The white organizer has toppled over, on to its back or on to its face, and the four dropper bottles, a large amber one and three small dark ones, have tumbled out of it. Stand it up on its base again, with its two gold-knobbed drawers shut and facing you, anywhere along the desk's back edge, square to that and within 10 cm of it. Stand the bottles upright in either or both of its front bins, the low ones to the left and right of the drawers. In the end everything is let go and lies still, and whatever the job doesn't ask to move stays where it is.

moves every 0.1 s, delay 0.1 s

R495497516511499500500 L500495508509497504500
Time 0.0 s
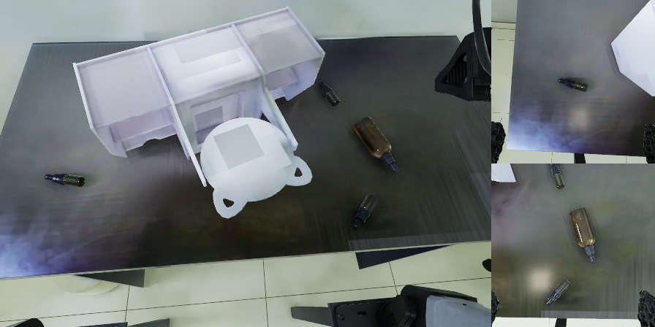C564 R574566310494588547600502508094 L413566296495589545599501510094

R491494532522497501500 L501490516519494508500
R483497538531495502489 L509488515528492511491
R475493540538493504489 L514481512536490513491
R469492537541492506486 L518479508539489513488
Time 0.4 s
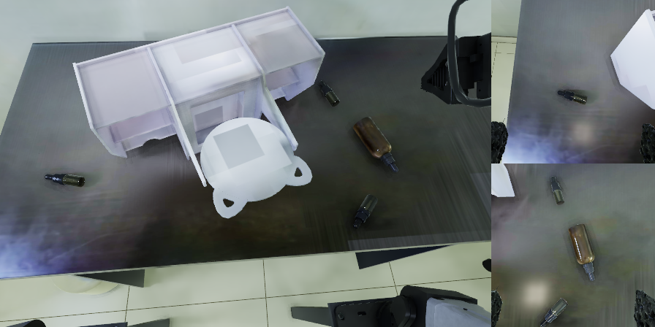C564 R571572316493580560599499513084 L418569298488580559599506512086

R468490537541491508492 L519478507541488512493
R469490535540492509489 L518480508540488510490
R470488534539492509493 L516481507539487507493
R471486530537492510490 L515480506540486504490
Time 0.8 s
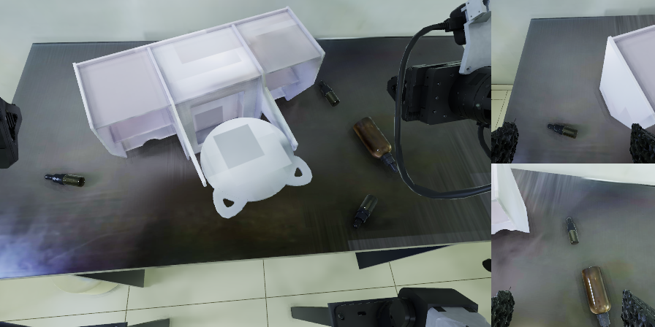C564 R563581323484560579598499521069 L430571297482556581598514513073

R472482528537491510494 L516480504540485502493
R473479525536492511491 L518486502538486499490
R473478521535491511494 L517490500536486496493
R474476519533492511492 L513494499532486493491
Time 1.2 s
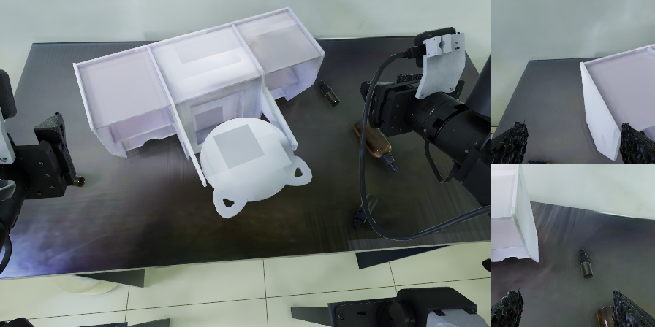C564 R556587329476538589596499527058 L442574297479528594597515517061

R476478517532492510495 L511496499529487491494
R477481515529492510494 L507497499525487490492
R479481512528492510500 L506501499521488491495
R479478510528492510493 L504504498517489491494
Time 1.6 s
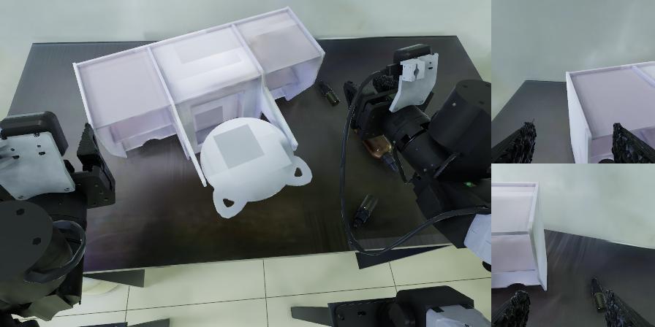C564 R551592334469520593595498532051 L448580298474509596597507525051

R479477508528492510495 L502506498515489490500
R480481506526492510494 L500507497514489489495
R481483504525493510500 L499509497512489489500
R483494504518494509495 L497512496510490489495
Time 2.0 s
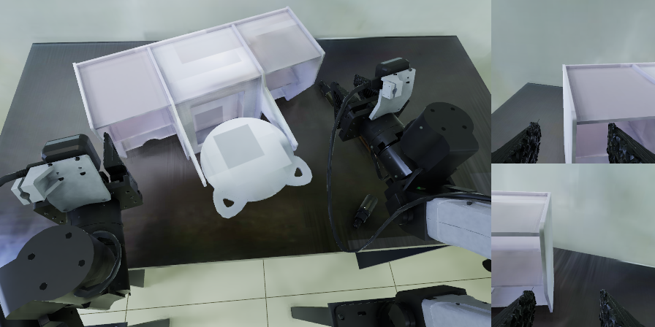C564 R547597338464505593593499536043 L451588299467502595595502533045

R484505503512494508500 L496512496509490489500
R489500500508495506500 L497518497505492494500
R492494497506496505500 L500525499500494500500
R493484495507497504500 L499516498500496501500
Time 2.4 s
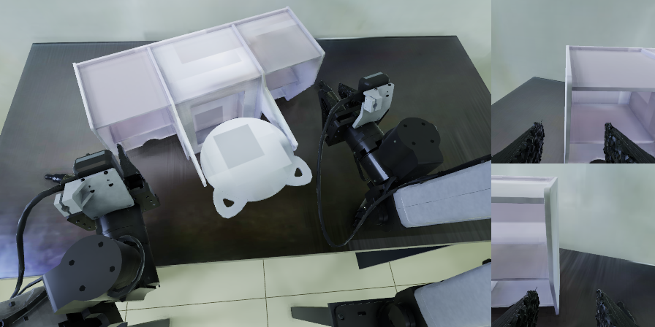C564 R544604340462501592592500538040 L452597299461500592592501539042

R494486495505497503500 L498505497501497499500
R494490495504497503500 L497498496502498498500
R495491496503497503500 L497497496
R495491496503497503500 L497500497
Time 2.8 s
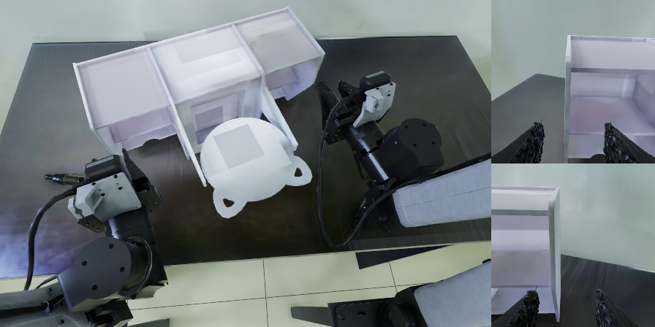C564 R544602340461498592592500539040 L452598299460499591591499540042

R495492496503497503500 L498501497
R495493496502498502500 L498502498
R496495497502498502500 L499502499
R498497498 L499502499
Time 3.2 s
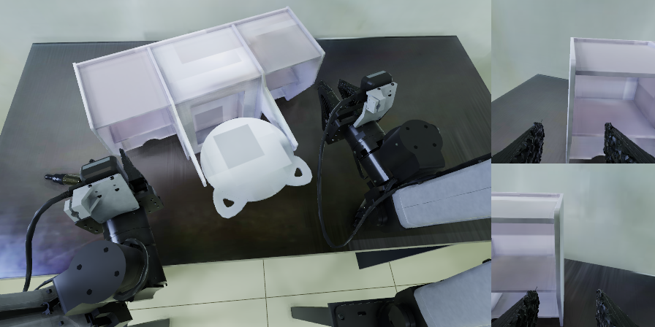C564 R542601339459496591591501541040 L452598299459499591591499541042

R500497499
hold
hold
R501502501
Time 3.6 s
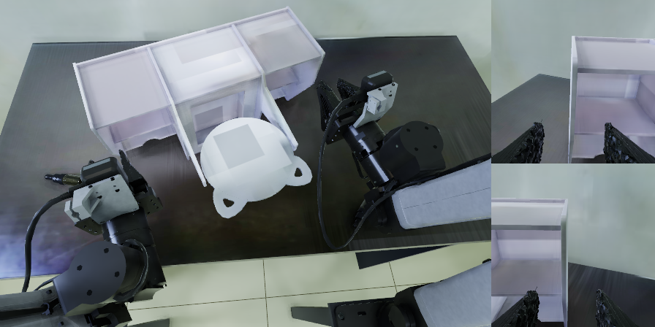C564 R542600339459494591591501542040 L452598299459500591591500541042

R501502501
R501501501
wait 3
R499502505 L499501504
R497503509499500499500 L497502508499499500500
R493504516 L493503515
R489503524 L491503521
R487503529 L492501527
R486504530 L496500531502504498500
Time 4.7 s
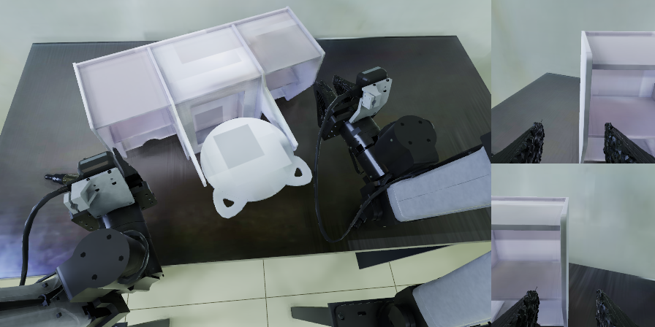C564 R539600343457494590590501543040 L447600302454501589589504546042

R490505528 L500500531502505498500
R492506526498503499500 L502498528503506497500
R496507521497504499500 L505493523505506495500
R497508517497504499500 L505491519505505494500
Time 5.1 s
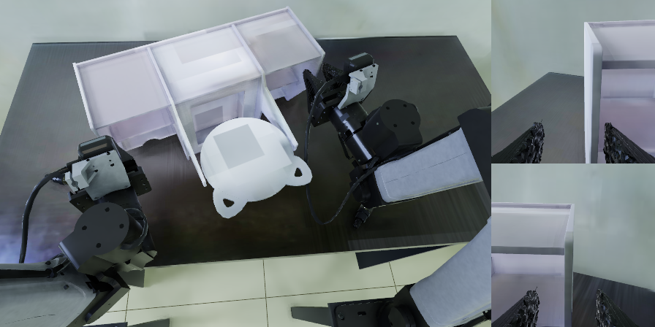C564 R536600350456492589590501545040 L444603308455502589589508545042

R500508513497504499500 L506490515505504494500
R501508511497503499500 L506490512505504494500
R502507509497503499500 L505491509505503495500
R502506509497503499500 L504492508504502495500
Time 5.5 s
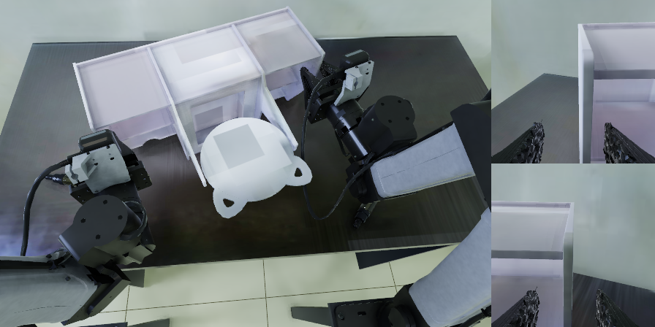C564 R535600351456493589590501544040 L445603310456502590590506543042

R502506509497503499500 L503492508504502495500
R501506509497503499500 L503492508504502495500
R502506507498503499500 L503493507504502496500
R501506504498503499500 L503495504502501498500
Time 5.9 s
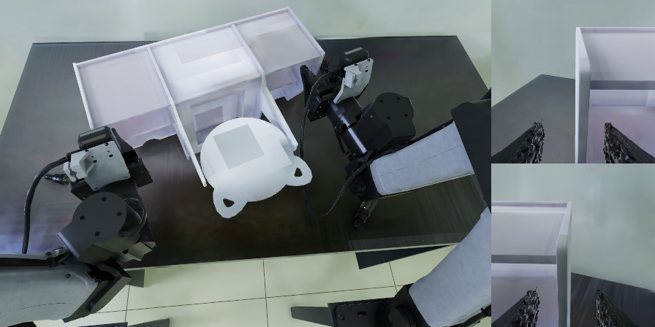C564 R536601352457494590590501543040 L445602311457501590590503543042

R500504502 L502496502
L500497501
hold
hold
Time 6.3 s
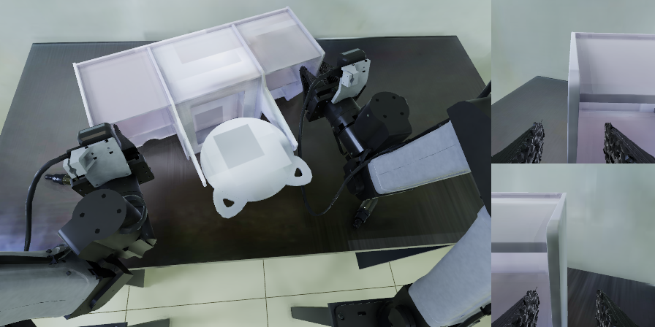C564 R536602353459496591591502541040 L446601312458500591591501542042

hold
hold
hold
hold
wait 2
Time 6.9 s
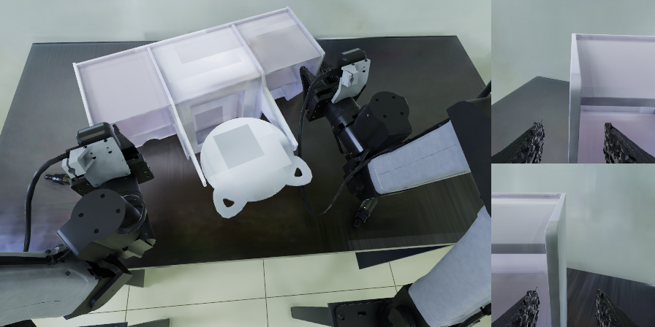C564 R536602353459496591591502541040 L446600312458500591591501542042

hold
hold
hold
hold
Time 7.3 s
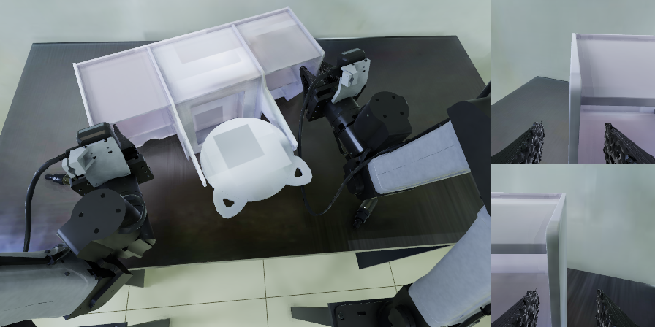C564 R536602353459496591591501541040 L446601312458500591591501542042

R500499500500499500495 L500500499500500500495
R500499500500499500495 L500500500500500500495
R500499500500499500491 L500501500500500500491
R500499499500499500491 L500501500500500500491
R500499499500499500491 L500501500500500500491
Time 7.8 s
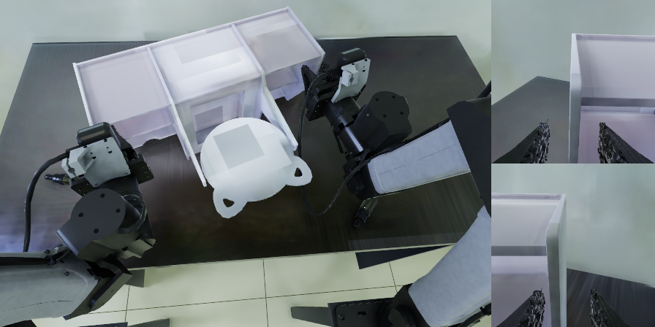C564 R536602353459496591591501541028 L446600312458500591591501542031

R500500499500499500491 L500501500500500500491
R500500499500500500491 L500501500500500500491
R500500499500500500491 L500501500500500500491
R500500499500500500491 L500501500500500500491
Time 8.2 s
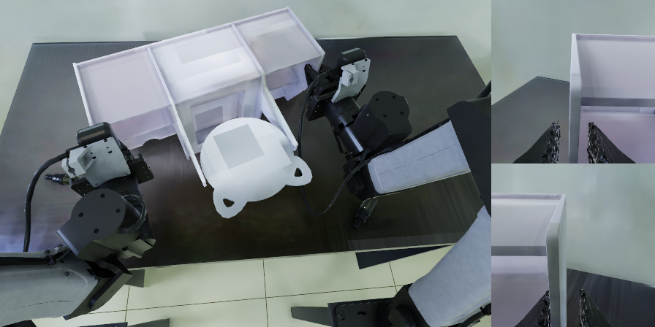C564 R536602353459496591591501541016 L446600312458500591591501542018

R501500500500500500493 L500501500500500500491
R500500500 L500501500500500500494
R500500500
hold
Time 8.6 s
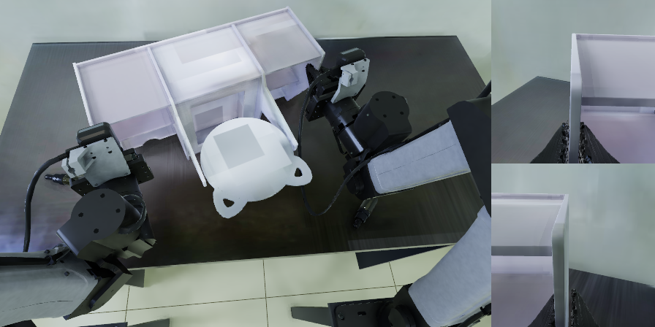C564 R535602353458496591591501542009 L446600312458500591591501542009

hold
hold
R501500500500500500495 L500500499500500500495
R501500500500500500495 L500500499500500500495
L500500499500500500495
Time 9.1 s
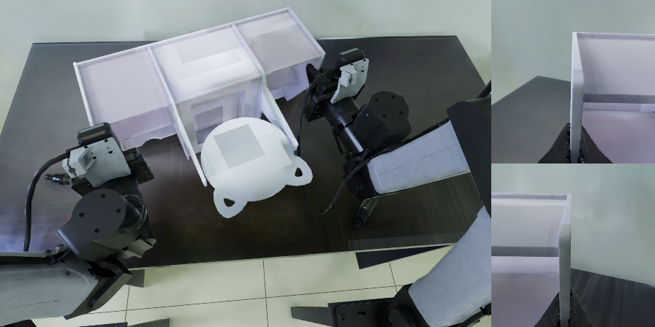C564 R535602353457496590590502543004 L446601312458500591591501542004

hold
hold
R500506502495501497506 L499508502493501502506
R500512504489501495500 L499517504486503504500
R499512507485502494500 L498515508482504503500
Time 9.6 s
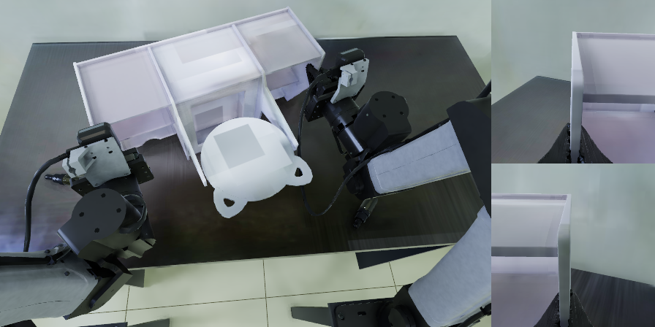C564 R535602353457497590590502543004 L446601312458502591591501542004

R499513508482503492500 L498514510480505502500
R500513507479505491500 L498513512478507501500
R503513506478507490500 L498513513476509499500
R504511503475509489500 L497510516474512496500
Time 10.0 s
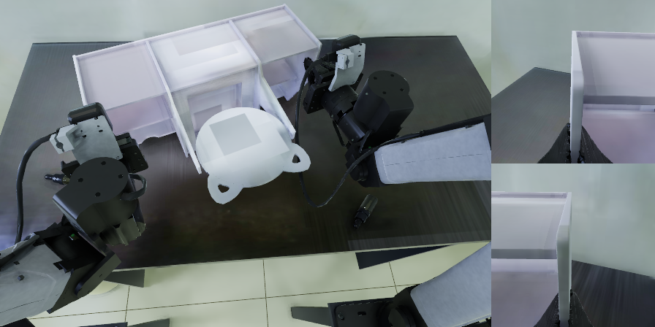C564 R533601356459511591591503541004 L443599317460514591592502540004

R506509502474511488500 L498508518473514494500
R507506499473512487500 L498506521472516493500
R508503497473514487500 L498503523473517492500
R510502495474515487500 L498502526473517492500
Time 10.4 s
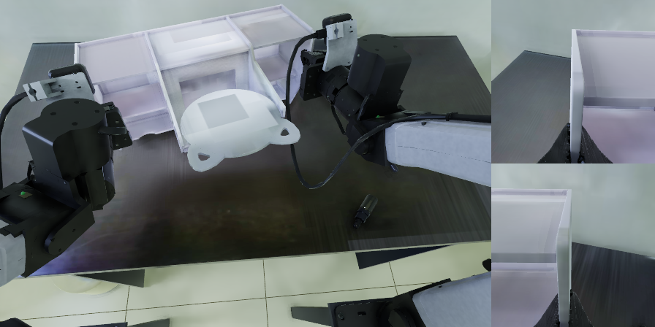C564 R531599358467533588594503534004 L439597326469535588595502532004

R511499493475515488500 L499499528474517492500
R514498493475516489500 L501498531475517493500
R514498492475516491500 L502495531476517494500
R512500495476514492500 L501497532476516495500
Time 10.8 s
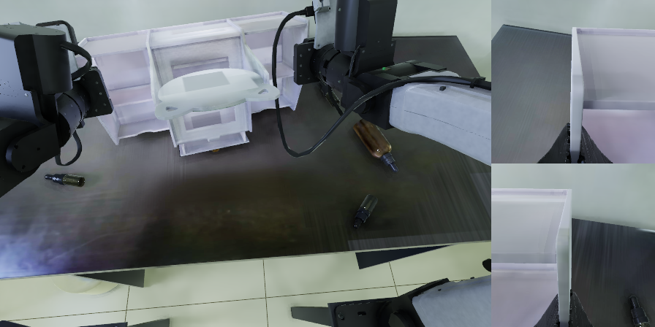C564 R532597358480555581597502522004 L436597337482559579598500521004

R510500500477513494500 L500498533477514496500
R507504506479511495500 L500502533478512497500
R506507508480510496500 L499506533480510498500
R505511512482507497500 L499510531483507498500
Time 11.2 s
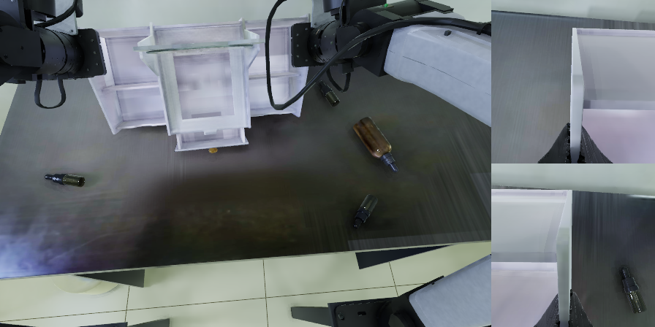C564 R532597361490572569599502512004 L435597350492576565599501512004

R503514514484505497500 L499513530484506499500
R502516515486503498500 L500516528488504499500
R501518516488503499500 L500517527490503499500
R501518517490502499500 L500517525493502499500
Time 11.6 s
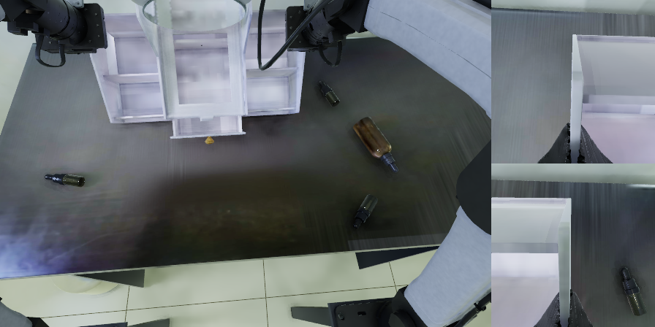C564 R531600369494579561600501509004 L434600361494583556600501509004

R501518518491501499500 L500516524495502500500
R501518517493501500500 L500516523497502500500
R501518517495501500500 L500516522
R501518516495501500500 L500517521
